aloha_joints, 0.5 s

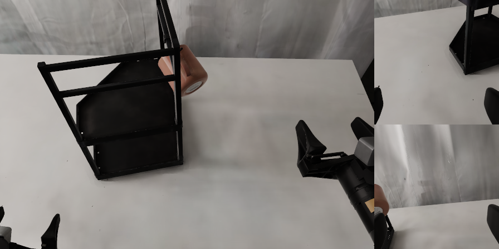R joints 12 43 -24 -15 -13 24, 289 -236 299, 98 20 -7, 19 -97 -13, 100. L joints -1 4 -1 -3 23 9, 176 292 144, 92 0 -38, -6 -99 -13, 100. Camera -6 -10 707, 59 2 -81, 3 -100 0
[-0.023, 0.064, -0.013, -0.049, 0.403, 0.151, 1.00, 0.203, 0.756, -0.424, -0.266, -0.219, 0.414, 1.00]

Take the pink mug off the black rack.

[-0.023, 0.064, -0.013, -0.049, 0.403, 0.151, 1.00, 0.203, 1.128, -0.634, -0.603, -0.473, 0.790, 1.00]
